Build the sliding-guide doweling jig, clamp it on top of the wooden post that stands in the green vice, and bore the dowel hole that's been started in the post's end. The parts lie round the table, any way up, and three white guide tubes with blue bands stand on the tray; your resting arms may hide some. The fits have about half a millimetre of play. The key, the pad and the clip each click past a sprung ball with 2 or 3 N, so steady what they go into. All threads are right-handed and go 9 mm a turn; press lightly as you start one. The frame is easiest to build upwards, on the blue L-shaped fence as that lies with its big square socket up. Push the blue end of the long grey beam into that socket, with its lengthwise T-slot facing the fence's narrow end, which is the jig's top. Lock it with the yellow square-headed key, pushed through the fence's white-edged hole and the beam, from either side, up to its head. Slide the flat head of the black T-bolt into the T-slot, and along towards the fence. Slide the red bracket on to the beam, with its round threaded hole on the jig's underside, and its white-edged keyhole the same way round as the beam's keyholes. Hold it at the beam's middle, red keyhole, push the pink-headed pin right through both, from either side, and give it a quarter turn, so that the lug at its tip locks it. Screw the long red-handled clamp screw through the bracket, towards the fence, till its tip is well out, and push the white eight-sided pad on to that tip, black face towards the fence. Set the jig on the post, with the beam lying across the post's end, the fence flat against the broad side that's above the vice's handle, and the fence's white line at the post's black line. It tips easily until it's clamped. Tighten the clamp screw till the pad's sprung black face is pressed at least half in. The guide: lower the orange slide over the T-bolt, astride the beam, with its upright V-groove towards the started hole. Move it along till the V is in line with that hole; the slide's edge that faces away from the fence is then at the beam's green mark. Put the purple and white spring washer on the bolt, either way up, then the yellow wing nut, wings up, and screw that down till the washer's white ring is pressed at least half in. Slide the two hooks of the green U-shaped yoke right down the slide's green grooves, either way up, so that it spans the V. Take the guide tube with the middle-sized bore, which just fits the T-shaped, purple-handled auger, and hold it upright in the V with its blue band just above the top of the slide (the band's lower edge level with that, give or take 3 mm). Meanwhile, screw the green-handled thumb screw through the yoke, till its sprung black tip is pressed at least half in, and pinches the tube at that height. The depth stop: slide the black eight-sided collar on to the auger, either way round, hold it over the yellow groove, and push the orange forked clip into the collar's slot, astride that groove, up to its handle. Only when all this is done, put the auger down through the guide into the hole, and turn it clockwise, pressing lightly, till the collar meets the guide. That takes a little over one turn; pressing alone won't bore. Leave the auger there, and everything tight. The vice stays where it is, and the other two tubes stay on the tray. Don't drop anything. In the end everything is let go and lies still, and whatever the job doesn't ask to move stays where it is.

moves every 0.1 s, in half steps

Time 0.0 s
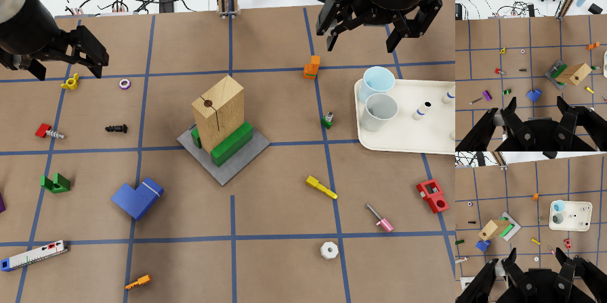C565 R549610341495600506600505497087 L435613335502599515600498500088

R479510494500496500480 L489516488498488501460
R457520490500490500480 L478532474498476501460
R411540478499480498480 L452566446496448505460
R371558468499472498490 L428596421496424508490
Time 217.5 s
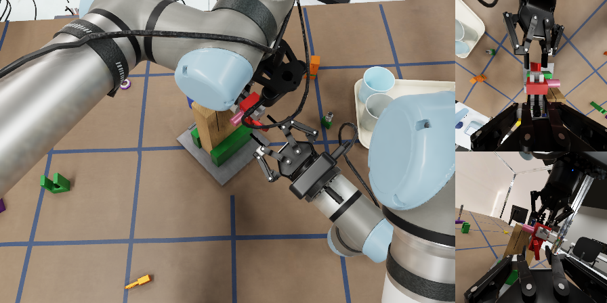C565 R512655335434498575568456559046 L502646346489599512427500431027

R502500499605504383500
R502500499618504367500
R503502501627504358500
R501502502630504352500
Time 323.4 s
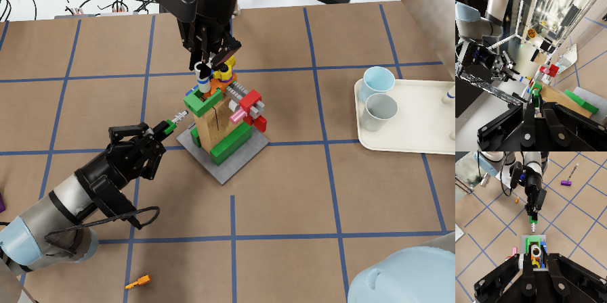C565 R485624344477594474431503573023 L469642329573500568535586462010

R497504495
R498498497
R498496497
R498494497
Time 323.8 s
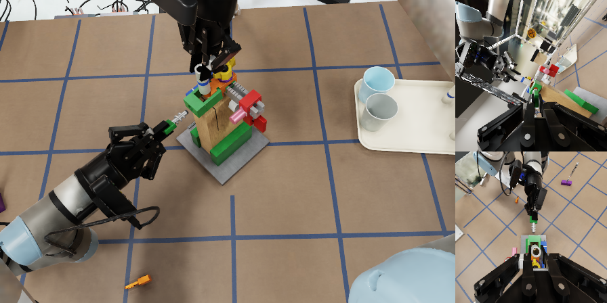C565 R485625344476594474432503573023 L469642329573500568535586462010

R498494497
R498494497
R498494497
R496494498
R497496499
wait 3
R500500500
R500502500503500501490 L501500502
R500506500 L501502502
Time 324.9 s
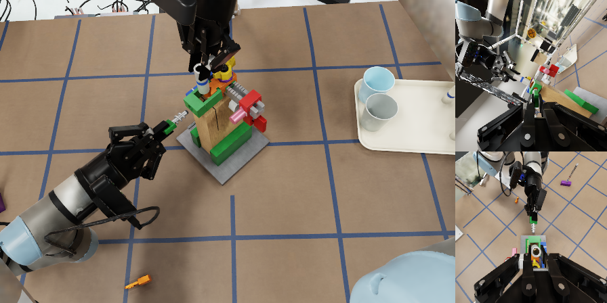C565 R485625344476594475432502573023 L469642329573500568535585462010

R502506499
R502508499 L502502503
R502506499 L503502505502498499490
R502506499 L504504507
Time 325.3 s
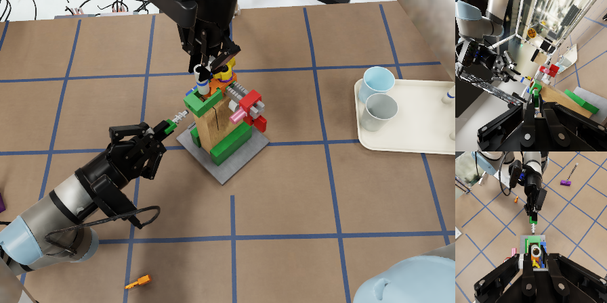C565 R485625344476594476432501573023 L469642329573500569536586462010

R502506499 L506504506
R502508499 L506504506
R502508499 L505504504502500499490
R502510499 L503504505
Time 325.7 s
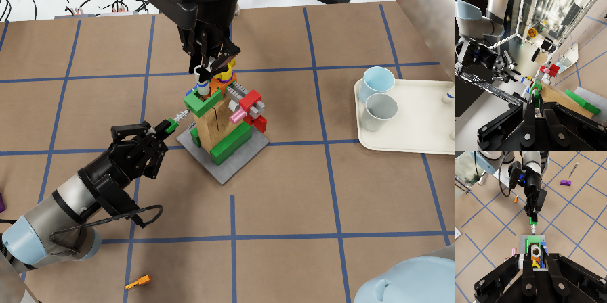C565 R485626344476594476432501573023 L469643329572499569536586463010

R502510499 L503502505502500496490
R502510499 L503502505
R502510499 L503502505
R502510499 L504502502
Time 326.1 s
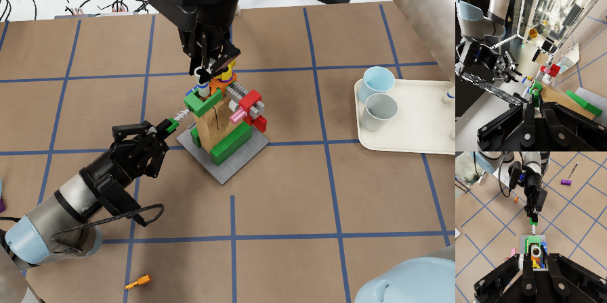C565 R485627344476594476432501573023 L470643330572498569537585464010

R502510499 L504504502
R502510499 L504504502
R502510499 L502504503
R502510499 L502502503502498499490
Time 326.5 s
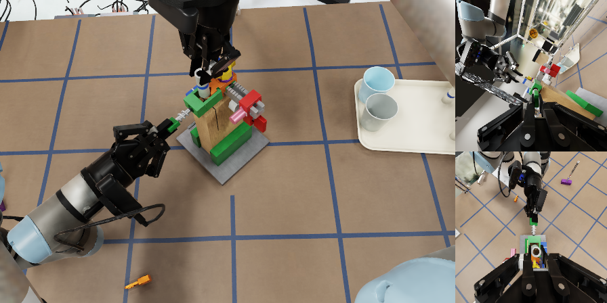C565 R485628344476594476432501573023 L470643330572497569538585464010

R502510499 L502502503
R502510499 L502502503
R502510499 L502502503
R502508499 L502502503
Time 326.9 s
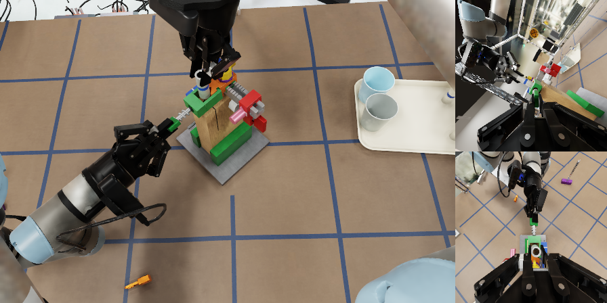C565 R485629344476594476432501573023 L470643331572497570538585465010

R502508499
R502508499
R502508499
R502510499
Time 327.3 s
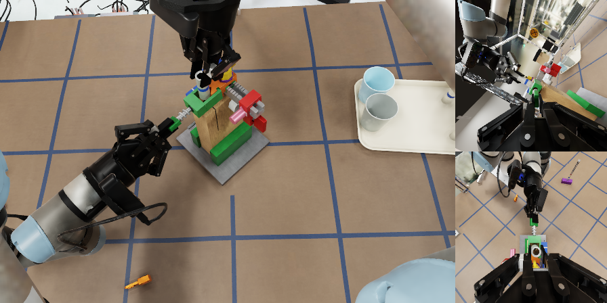C565 R485629344476594476432501573023 L471643331572497570538585465010

R502510499 L502502499
R503510501 L502500499
R503510501 L502500499
R503510501 L500500500
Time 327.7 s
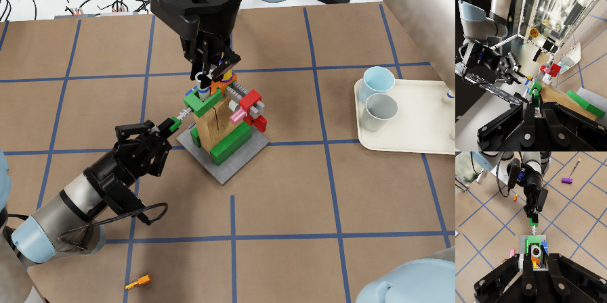C565 R485630344476594476432501573023 L471643331572497570538585465010

R502510499
R502510499
R502510499
R502510499
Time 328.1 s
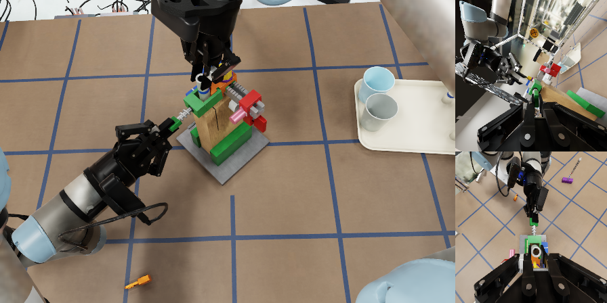C565 R485631344476594476432501573023 L471644331572497570538585465010

R503510501
R503510501
R503508501
R503506501
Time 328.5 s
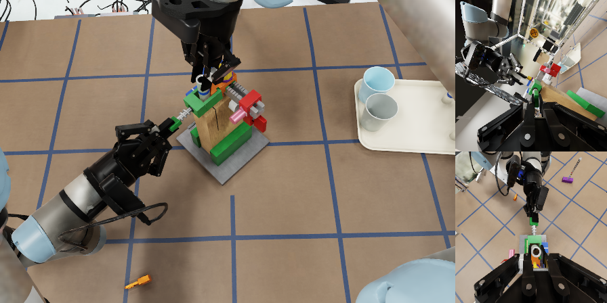C565 R485632344476594476432501573023 L471644331572497570538585465010

R502504499
R502504499
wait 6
L501500502502498499490
L504500502
R501500502 L505500504
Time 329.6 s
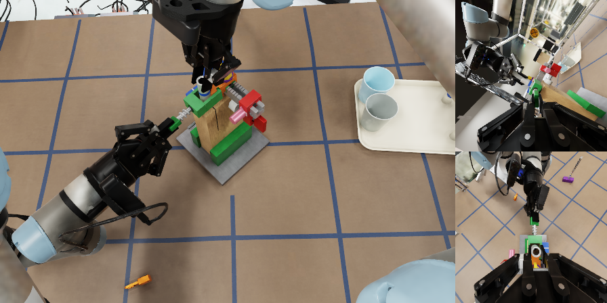C565 R485633343476594476432502573023 L471643331571496570539586465010

R502500503499500498490 L506502506
L506502506
L506502506
L506502506
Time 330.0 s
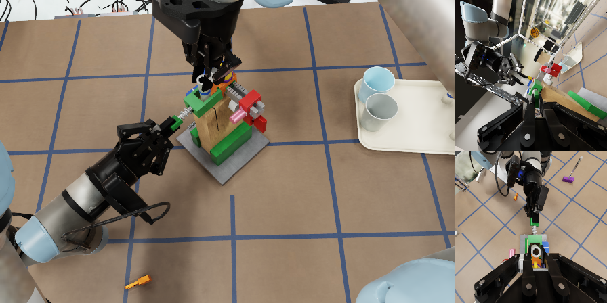C565 R485632344476594476432502573023 L471643331571496570539586466010

R501504502 L504502507
R501504502 L504502507
L504502507
L506502506
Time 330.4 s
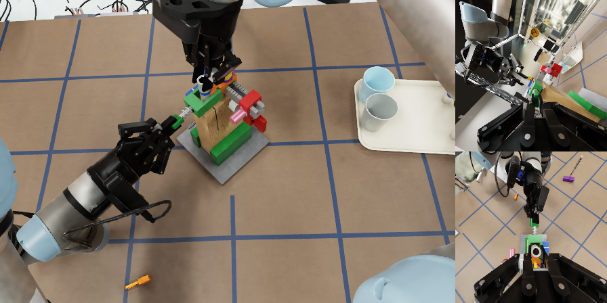C565 R485633344477594475432502573023 L472643332571496570539586466010

L506502506
L500500500
L500500500
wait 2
L501500502
hold
L502500503
L505500504
L505500504
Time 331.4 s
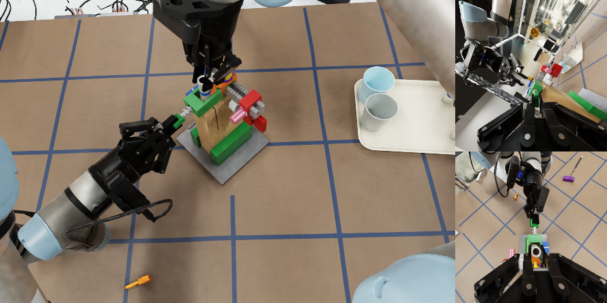C565 R485633344477594475432503573023 L472643333571496570539585466010

L506500506
L506500506
L506500506
L506500506
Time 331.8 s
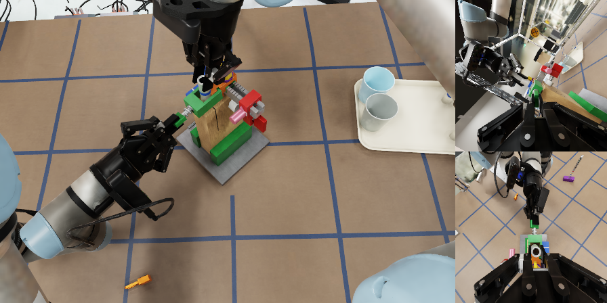C565 R485633344477594475432503573023 L473643333571496570539585466010

L506500506
L506500506
L506500506
L503500505
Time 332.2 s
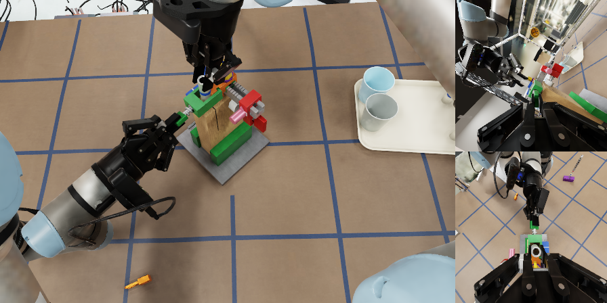C565 R485633344477594475432503573023 L474643334571496570539585466010

L504500507
L500500500
hold
hold
L498500497
L498500497
L498500497
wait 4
L500500500514500514490
L501500502532498529490
L501500502561496560490
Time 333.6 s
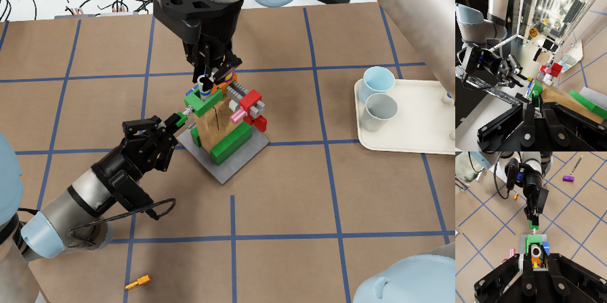C565 R485633344477594475432502573023 L474643333571496570534589470010

L502500503587496584490
R500502500 L503500505609494606490
L505500504622494618490
L505500504631494625490
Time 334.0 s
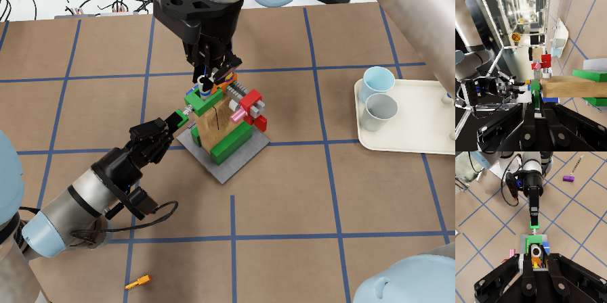C565 R485633344477594475432502573023 L474643333571495570496599511010

L505502504633494628490
L505502504637494630490
L504502502639494633490
L504502502640494635490
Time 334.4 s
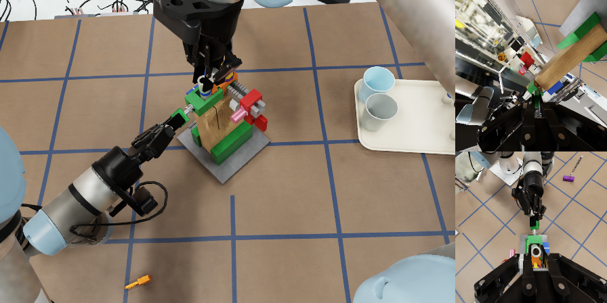C565 R485633344477594475432502573023 L474643334572495569451566556010

L504502502642492638490
L504502502644492642490
L504502502648492644490
L502500503652494649490
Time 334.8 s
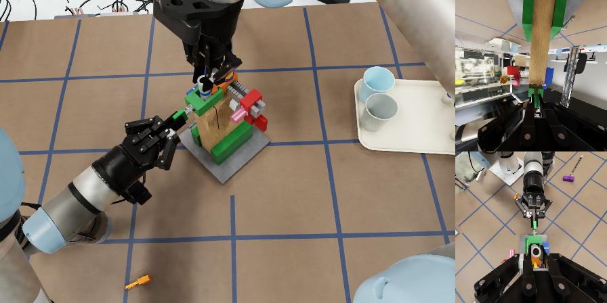C565 R485633344477594475432502573023 L474643334573496569431501573010

L502500503656494651490
L502500503659494656490
L502500503664494660490
L502500503669494664490
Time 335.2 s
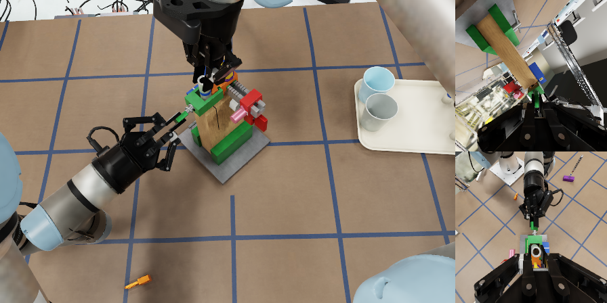C565 R485633344477594475432502573023 L475643334573497568445437555010

L504500502672494669490
L504500502677494673490
L504500502680494678490
L504500502685496682490
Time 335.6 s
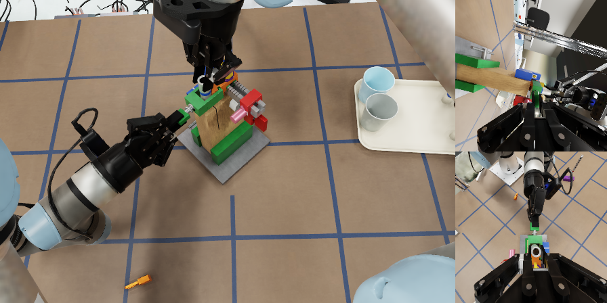C565 R485633344477594475432502573023 L475643334573498569485402514010

L504498502692496687490
L502498503695496692490
L504498502700496696490
L502498503705496700490
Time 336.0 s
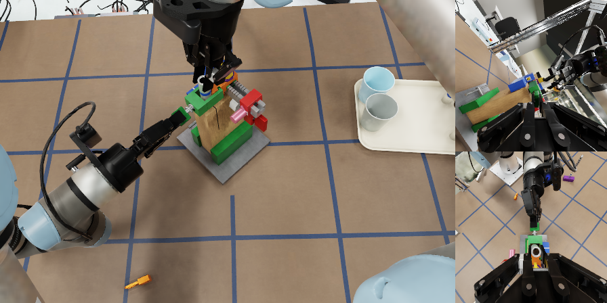C565 R485633344477594475432502573023 L475643335572499569531411467010

L503498505711496706490
L503498505714496711490
L505498504719496715490
L505498504721496718490
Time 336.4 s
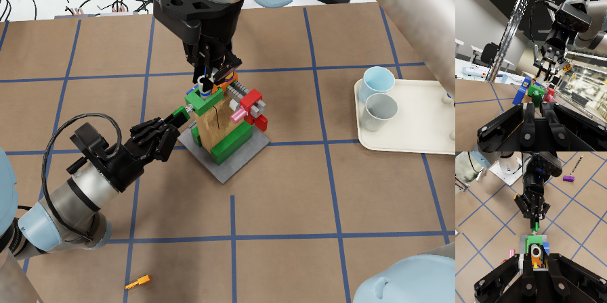C565 R485633344477594475432502573023 L475643335572500570564461434010

L505498504726496722490
L504498502731496726490
L505498504734496729490
L504498502737498731490
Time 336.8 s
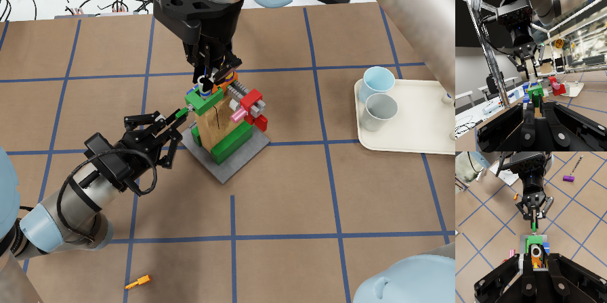C565 R485633344477594475432502573023 L475642335571499570567531432010

L504498502741498736490
L504500502737498731490
L505500504735498728490
L505500504716498710490
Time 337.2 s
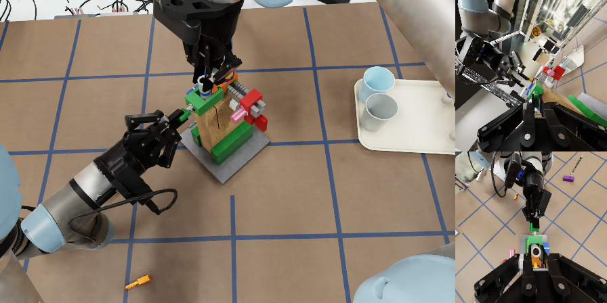C565 R485633344477594475432502573023 L475642335571499570536586465010

L505502504697498691490
L504502502667498661490
L502502503636498633490
L502502503606498602490
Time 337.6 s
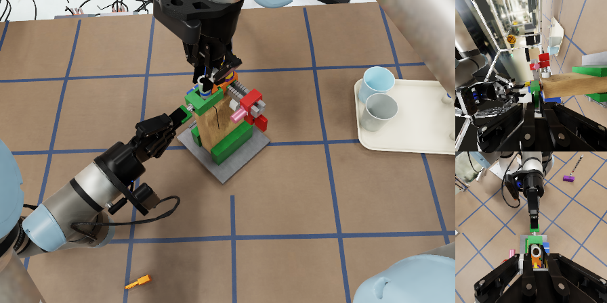C565 R485633344477594475432502573023 L476642335572498570488598515010

L501502502576498574490
L501502502547500546490
L501502502525500524490
L501502502512500511490
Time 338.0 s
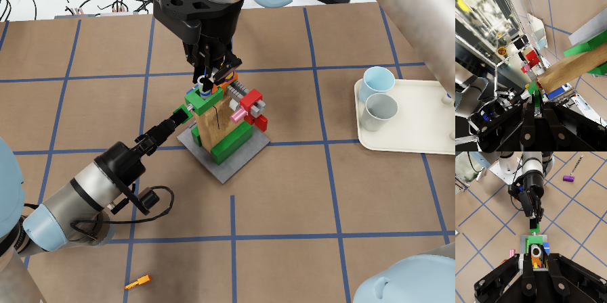C565 R485633344477594475432502573023 L476642335572498570465586538010

L501502502506500506490
hold
hold
hold
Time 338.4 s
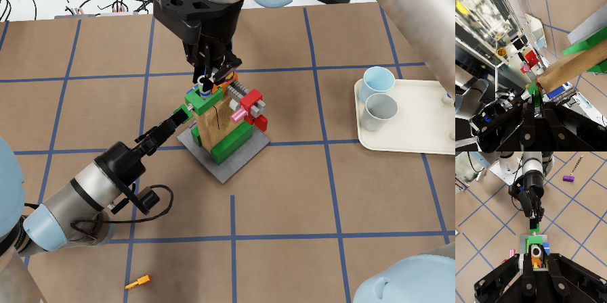C565 R485633344477594475432502573023 L476642335572498570464584540010

L501502502500500500514
hold
R501500502
R501502502
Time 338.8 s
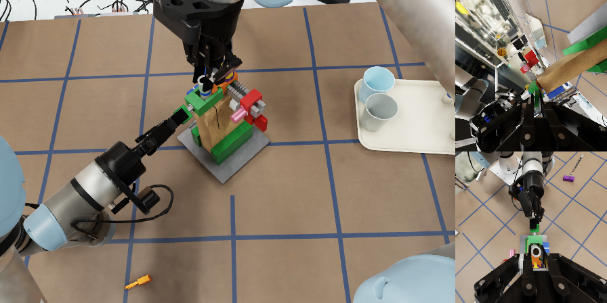C565 R485633344477594475432502573023 L476642335572498570463584540019

R501502504501500497490
R501502504 L500500500500500500488
R502502503 L500500500500500500488
R501504502 L500500500500500500488
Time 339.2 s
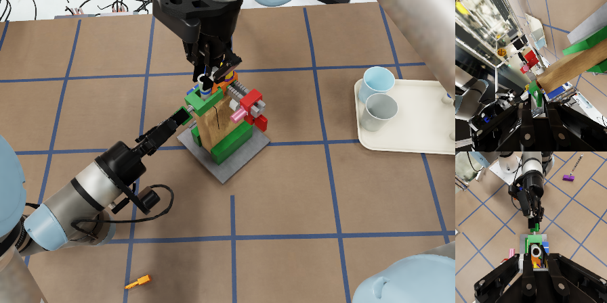C565 R485633344477594476432502573023 L476642335572498570464584540021

R501504502
R501504502 L500500500500500500495
R500506500
R500506500
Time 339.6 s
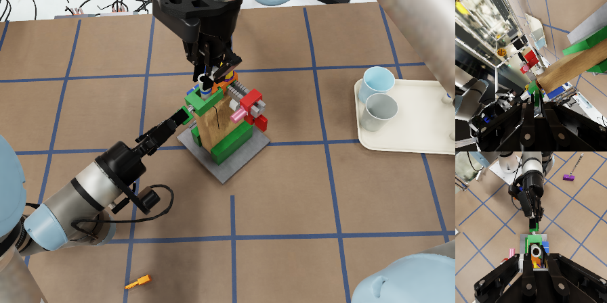C565 R485633344478594476432503573023 L476642335572498570464584540012

R500506500
R500506500
R500506500
R500506500
R500504500
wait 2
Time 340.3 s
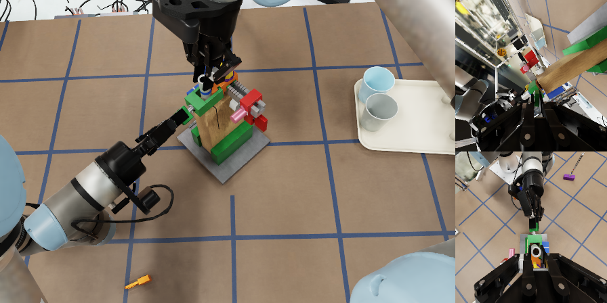C565 R485633344478594475432503573023 L476642335572498570464584540012

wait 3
L500500500513500513500
L500500500525500524500
L500500500554500553500
L500500500580498577500
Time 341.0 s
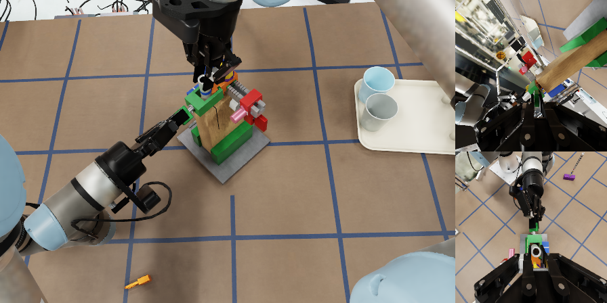C565 R485633344478594475432503573023 L476642335572498569456575548012

L501500502600498597500
L501500502613496610500
L501500502621496617500
L501500502624496622500
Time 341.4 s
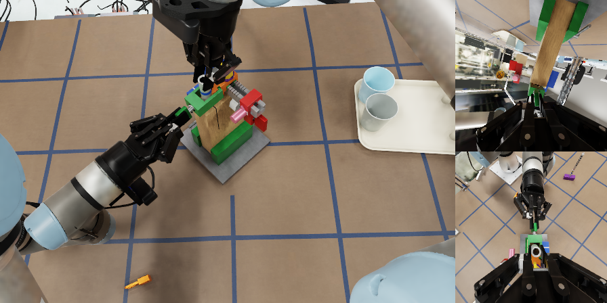C565 R485633344478594475432503573023 L476642335572498569433523570012

L501500502627496622500
L501500502628498624500
L501500502629498626500
L501500502630498627500
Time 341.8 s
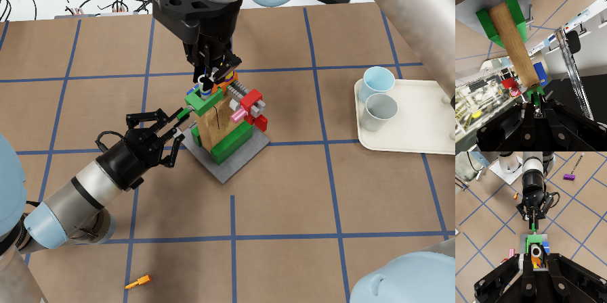C565 R485633344478594475432503573023 L476642336572498569438454563012

L499500503633498628500
L499500503634496630500
L499498503638496632500
L499498503639496633500
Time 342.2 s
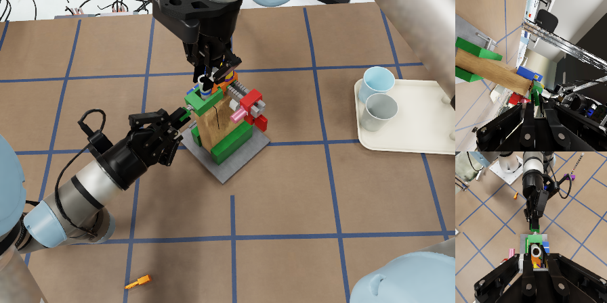C565 R485633344478594475432503573023 L476643336572499569473407526013

L499498503640496635500
L501498502641496637500
L501498502643496640500
L503498501646498641500
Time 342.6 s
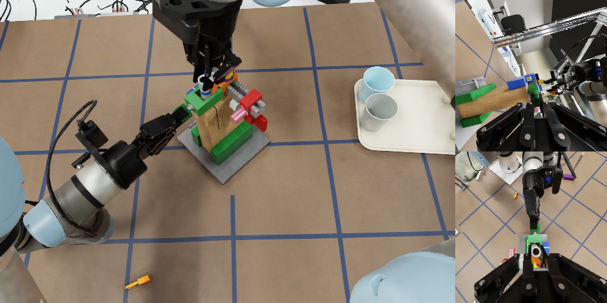C565 R485633344478594475432503573023 L476642336572498570521405477012

L503498501640498635500
L503498501634498630500
L503498501615498611500
L502498499594498591500
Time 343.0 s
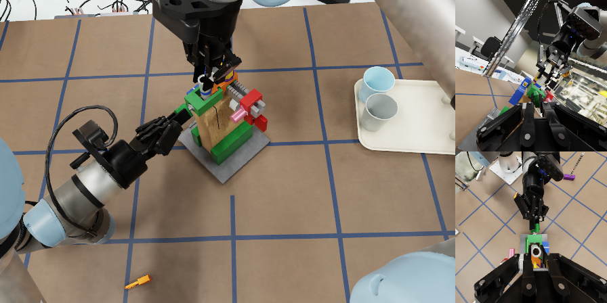C565 R485633344478594475432503573023 L476642336572498570558447439012

L500500500566498564500
L500498500540498538500
L500498500520500520500
L502498499509500511500
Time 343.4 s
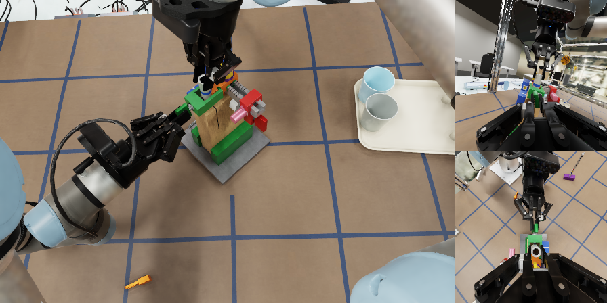C565 R485633344478594475432503573023 L476642336572498570567474430012

L502498499505500504500
L502498499502500503525
L502498499501500502525
L502498499501500502525
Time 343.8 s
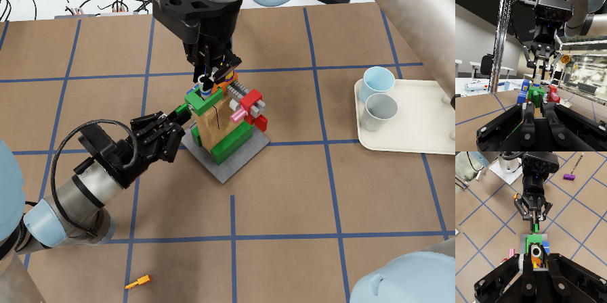C565 R485633344478594475432503573023 L476642336572499570567476430017

L502500499500500500525
L500500500500500500516
hold
hold
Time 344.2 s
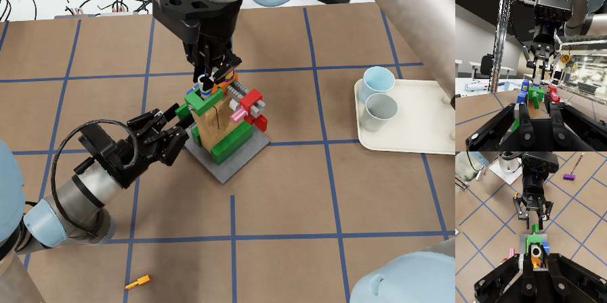C565 R485633344478594475432503573023 L477642336572499570567476430038

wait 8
L500500500485500484500
L500500500467500469500
L500500500435502438500
L500500500406502409500
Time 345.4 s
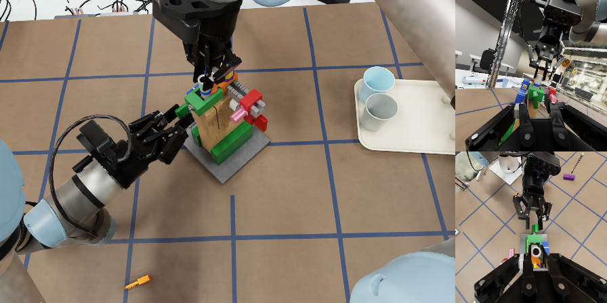C565 R485633344478594475432503573023 L477642336572499570563459434038

L500500500383504385500
L500500500369504371500
L500500500359504363500
L500500500352504356500
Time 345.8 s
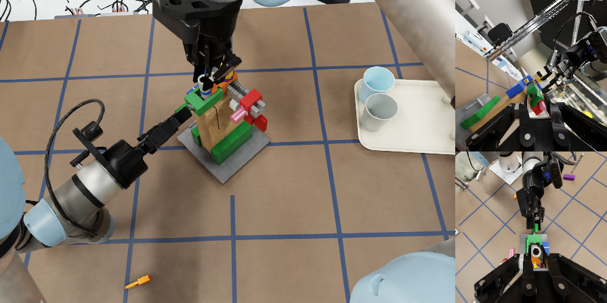C565 R485633344478594475432503573023 L477642336572498569532412465038

L500500500346504350500
L500500500338504343500
L500500500329504337500
L500500500323504332500
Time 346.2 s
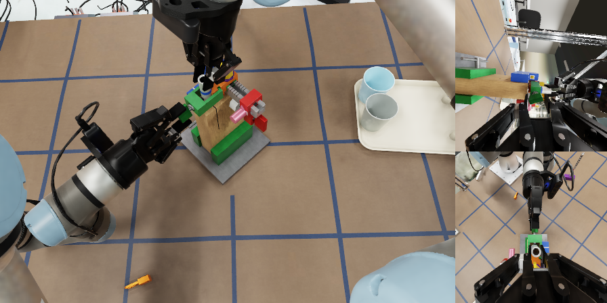C565 R485633344478594475432503573023 L477642336572498569484402514038

L500500500316504324500
L500500500312504318500
L500498500305504310500
L500500500298504305500
